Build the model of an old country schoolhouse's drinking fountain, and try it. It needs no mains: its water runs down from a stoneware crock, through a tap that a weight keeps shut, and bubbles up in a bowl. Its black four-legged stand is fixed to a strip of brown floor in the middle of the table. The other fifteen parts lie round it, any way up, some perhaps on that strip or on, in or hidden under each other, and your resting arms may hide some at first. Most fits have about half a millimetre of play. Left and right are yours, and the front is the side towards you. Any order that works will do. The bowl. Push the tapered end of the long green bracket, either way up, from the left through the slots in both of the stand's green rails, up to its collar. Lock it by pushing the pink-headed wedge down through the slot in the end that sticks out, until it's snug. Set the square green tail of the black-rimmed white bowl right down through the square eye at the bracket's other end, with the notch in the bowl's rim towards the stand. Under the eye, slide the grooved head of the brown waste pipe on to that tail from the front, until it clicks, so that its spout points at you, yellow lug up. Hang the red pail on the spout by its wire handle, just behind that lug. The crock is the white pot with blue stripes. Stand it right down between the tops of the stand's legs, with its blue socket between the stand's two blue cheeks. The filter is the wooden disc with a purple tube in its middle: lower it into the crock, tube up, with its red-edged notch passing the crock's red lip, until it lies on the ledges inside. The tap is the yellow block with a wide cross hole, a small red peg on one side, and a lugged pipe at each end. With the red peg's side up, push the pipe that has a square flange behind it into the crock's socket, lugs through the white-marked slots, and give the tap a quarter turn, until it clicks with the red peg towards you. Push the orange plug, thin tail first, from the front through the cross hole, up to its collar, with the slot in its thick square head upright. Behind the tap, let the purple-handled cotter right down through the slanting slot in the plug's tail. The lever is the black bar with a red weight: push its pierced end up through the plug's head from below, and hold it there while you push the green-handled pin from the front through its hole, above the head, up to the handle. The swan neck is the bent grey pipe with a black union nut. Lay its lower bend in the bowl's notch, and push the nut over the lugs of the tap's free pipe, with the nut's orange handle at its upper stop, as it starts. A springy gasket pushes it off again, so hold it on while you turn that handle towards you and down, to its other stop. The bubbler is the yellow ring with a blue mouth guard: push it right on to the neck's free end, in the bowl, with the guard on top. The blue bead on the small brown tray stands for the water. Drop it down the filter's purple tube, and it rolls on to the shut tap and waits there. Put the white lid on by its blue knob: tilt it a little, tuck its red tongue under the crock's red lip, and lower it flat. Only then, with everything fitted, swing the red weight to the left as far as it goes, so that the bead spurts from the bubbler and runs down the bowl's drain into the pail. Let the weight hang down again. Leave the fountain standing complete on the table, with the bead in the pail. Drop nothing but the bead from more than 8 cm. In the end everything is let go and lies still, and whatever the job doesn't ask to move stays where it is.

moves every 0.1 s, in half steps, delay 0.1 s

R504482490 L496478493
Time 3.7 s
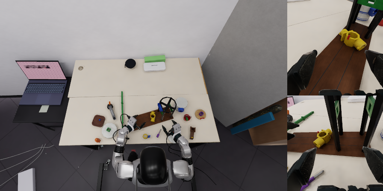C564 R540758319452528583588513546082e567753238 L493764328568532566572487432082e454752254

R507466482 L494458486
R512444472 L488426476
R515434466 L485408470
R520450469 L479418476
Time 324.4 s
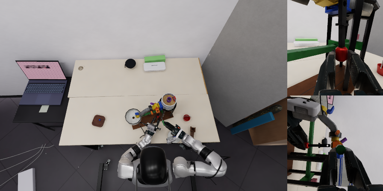C564 R530723310422510562490401504013e591700247 L524749329543474586588491453019e470755259

L497498503
L497498503
hold
L499500504
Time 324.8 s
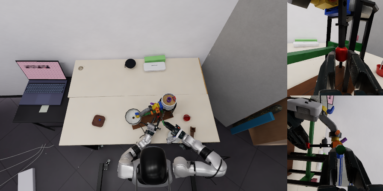C564 R530723310422510562490401504013e591700247 L524748329543474586588491453019e470755259

L499500504
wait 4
L500500500
hold
L499498499
hold
L499496499
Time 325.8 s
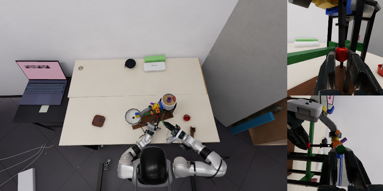C564 R530723310422510562490401504013e591700247 L524748329543474587588491454019e469754259

L500496500
L500496500
hold
L499494499
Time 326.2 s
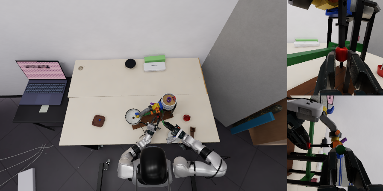C564 R530723310422510562490401504013e591700247 L524748329543474587588491454019e469754259

L497496500
L496496501
L499496501
L500496500
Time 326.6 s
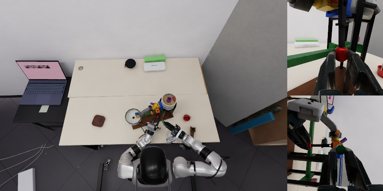C564 R530723310422510562490401504013e591700247 L524747329543474587588491454019e469754260

L500490500
L499486501
L499488501
L499492501
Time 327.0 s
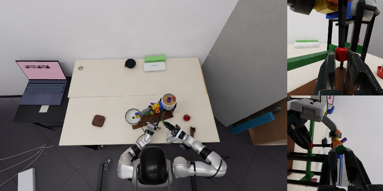C564 R530723310422510562490401504013e591700247 L524746329543474587588491454019e469754260

L497496500
hold
hold
hold
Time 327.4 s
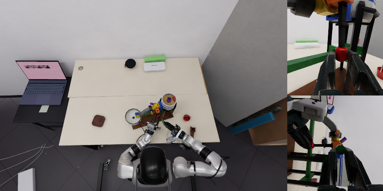C564 R530723310422510562490401504014e591700247 L524746329543474587588491454019e468754260

hold
L500490500500502497500
L500482503
L500478503500500494500
L500476503
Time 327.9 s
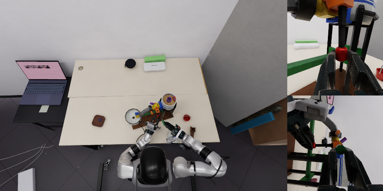C564 R530723310422510562490401504014e591700247 L524743330543473586588489453019e468754260

L499486501
L500492500
hold
hold
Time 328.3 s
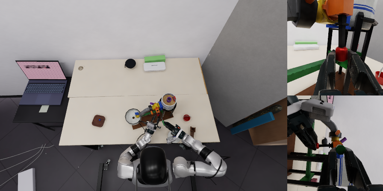C564 R530723310422510562490401504014e591700247 L524742330542473586588488453019e468754260

L499492501
L499486501
L499482501
L499484501
L499490501
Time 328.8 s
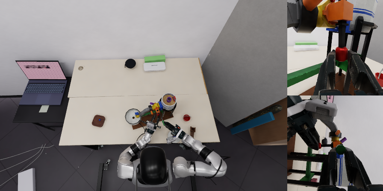C564 R530723310422510562490401504014e591700247 L524739330542473586588488453019e467754261

L499494501
hold
hold
hold
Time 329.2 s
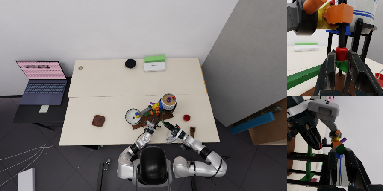C564 R530723310422510562490401504014e591699248 L524739330543473586588488453019e467754261

R491496511500504500490
R486494520501506501490
R483492525500508503490
R491494520500508503490
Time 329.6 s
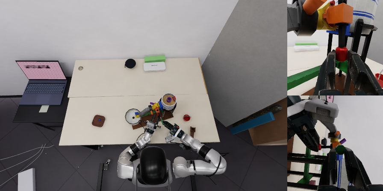C564 R527722312423510563490401503014e590697251 L523739330542473586588488453019e467754261

R496494518500508503490
R494494517500506503490
R493498515501506501490
R494496517501506501490e497504517
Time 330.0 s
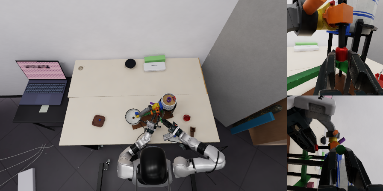C564 R525721315425509565491400504014e589694256 L523739330542473586588488453019e467754261

R494496517e500510514
R493486515
R490478510508500500490
R499492507
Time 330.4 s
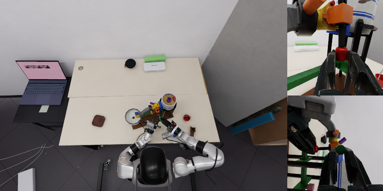C564 R524721316426509566492400504014e588694259 L523739330542473586588488453019e467754261

R503498506
hold
hold
hold
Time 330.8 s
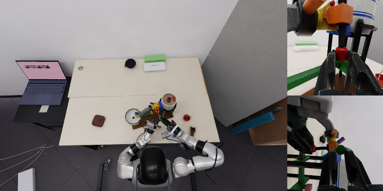C564 R524721317426509567492400504014e588694259 L523739330542473586588488453019e467754261

R501500504500498500490
R500502508499496499490
R498502510500494497490
R497502511500494497490
R500500508
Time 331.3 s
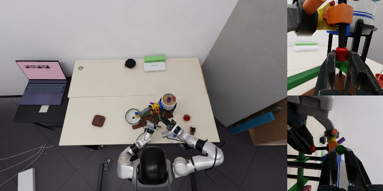C564 R524721318425510565490401504014e588694260 L523739330542473586588488453019e467754261

R500500506
hold
hold
hold
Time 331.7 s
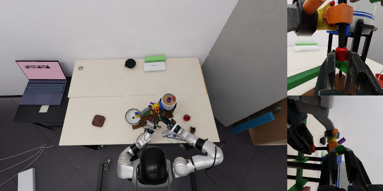C564 R524721319424510564490401504014e587693261 L523739330542473586588488453019e467754261

hold
R499500507499504501490
R496500513497506503490
R497498511499506501490
R499498507
R500498506
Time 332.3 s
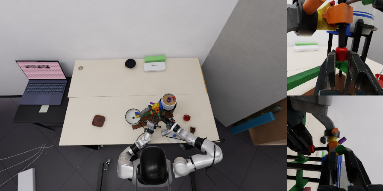C564 R524721321426510566491401505014e587693263 L523739330542473586588488453019e467754261

R499498504
R499498504
R500500506
hold
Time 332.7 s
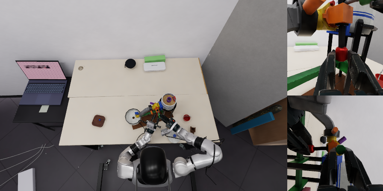C564 R523721321426510566491401505014e586693263 L523739330542473586588488453019e467754261

hold
R501498504
R501498504
R499498504
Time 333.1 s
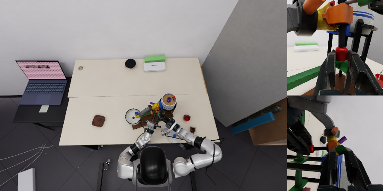C564 R523721322426510566491401505014e586692264 L523739330542473586588488453019e467754261

R497500503
R499500504
R500500506
R499500507
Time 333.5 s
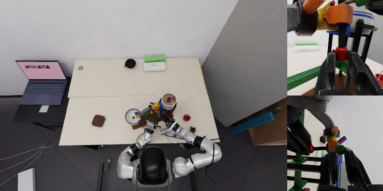C564 R523721322426510566491401505014e586692265 L523739330542473586588488453019e467754261

R499500507
R500498503
hold
hold
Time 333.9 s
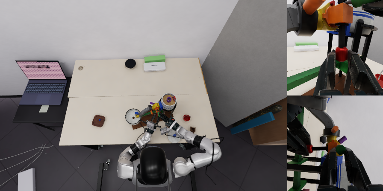C564 R523721323426510566491401505014e585692265 L523739330542473586588488453019e467754261

hold
R499500504
R497500508
R498500513
R500500514
R501498510
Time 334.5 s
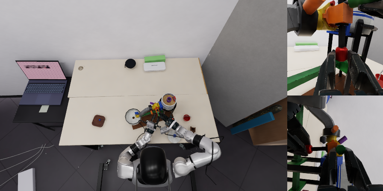C564 R522722325426510566490401505014e585692266 L523739330542473586588488453019e467754261

R501498507
R501498504
R501498504
R501498504
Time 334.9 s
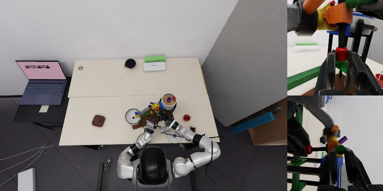C564 R522722325425510566491401505014e584692267 L523739330542473587588488454019e467754261

R501498504
R503498503
R503498503
R503500503
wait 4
L500500500501500499519
L500500500501500499519
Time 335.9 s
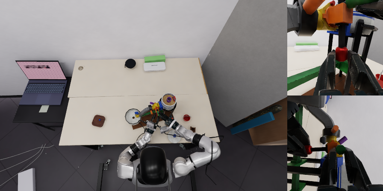C564 R522722325425510566491401505014e584692267 L523738330542472586588487454031e467754261

L500504500500500500512
L500510500
R501500501501502499515 L500506500
R500500500501500499515 L500506500
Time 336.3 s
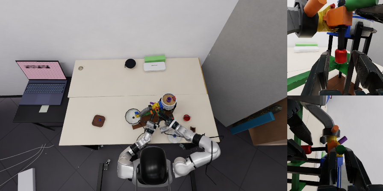C564 R522722325426510566491401505016e584692267 L523738330542472586588487454037e467754261

R500500497500500500512 L494506489
R490500487497494503500 L486506480
R502500482 L478500466
R507500476 L478496460
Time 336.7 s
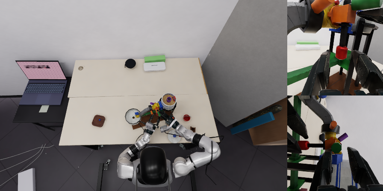C564 R523721326427509567491400504027e585692266 L520740328541473587588487454037e465754259

R509500480 L485496467
R506502477 L492494474
R512502477 L493496479
R513502476 L492498480
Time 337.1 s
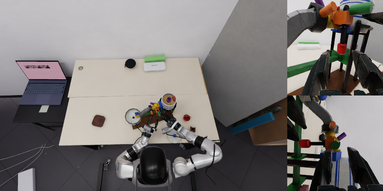C564 R526720323427509568491400504027e587693262 L518740323541473587588487454037e462754255

R509504477 L492496483
R503506483 L496494487
R502504484 L499496493
R503504483 L500498494
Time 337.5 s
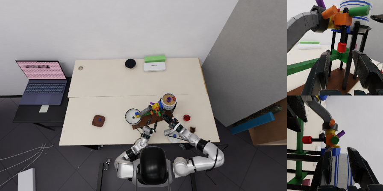C564 R528720320427509567491400504027e589694257 L517740322541473587588487454037e460754253

R507502482 L500498494
R507504482 L501500496
R500506486 L501498496
R496506490
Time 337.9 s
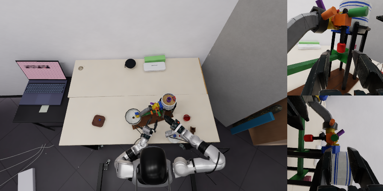C564 R530720318427509568491400503027e590695255 L517740321542472587588487454037e460754253

R494506494
R496504496
R496504496
R496504496
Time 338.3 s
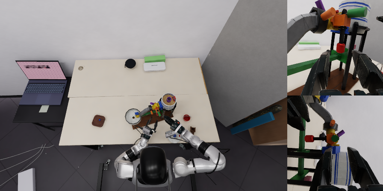C564 R530720318427509567491400503027e590696254 L517740321542472587588487454037e460754253

R497504497
R497502497
hold
hold
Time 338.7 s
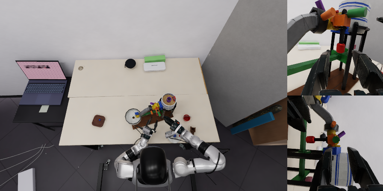C564 R529720318426510567491401504027e590696254 L517740321542472587588487454037e460754253

hold
hold
R509502494501506504500 L493482496
R517506489500510508500 L487464490
R530510482501518518500 L470444490496496501500
